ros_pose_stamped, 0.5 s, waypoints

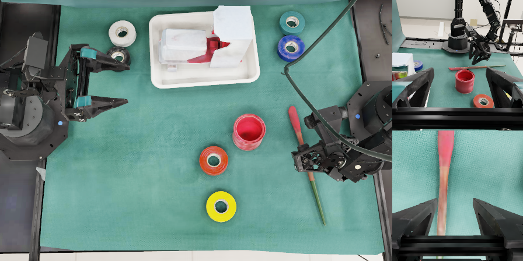R -81 -266 43, 45 5 -89, 24 -97 6, 42. L -4 177 287, -1 -100 -3, -100 1 7, 70. Camera -310 29 996, 28 0 -96, -1 -100 -1
right_pose: {position: {x: -0.0815, y: -0.2661, z: 0.0428}, orientation: {x: 0.965, y: 0.125, z: 0.231, w: 0.003}}
right_gripper: {position: 0.0424}
left_pose: {position: {x: -0.0040, y: 0.1772, z: 0.2868}, orientation: {x: 0.523, y: -0.493, z: 0.472, w: 0.511}}
left_gripper: {position: 0.0702}

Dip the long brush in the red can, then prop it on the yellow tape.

right_pose: {position: {x: -0.0879, y: -0.2601, z: 0.0444}, orientation: {x: 0.964, y: 0.102, z: 0.246, w: -0.017}}
right_gripper: {position: 0.0418}
left_pose: {position: {x: -0.0040, y: 0.1772, z: 0.2868}, orientation: {x: 0.522, y: -0.493, z: 0.473, w: 0.511}}
